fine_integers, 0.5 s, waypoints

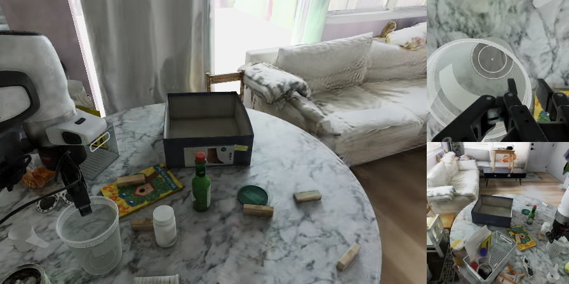R 419 -58 121, -4 -10 -99, 37 92 -11, 30. Camera 243 -503 576, 68 45 -58, 57 -82 2
41942,-5843,12107,-5977,-30625,1672,3011

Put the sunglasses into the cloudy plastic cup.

43221,-3652,18893,-6925,-29699,861,3011
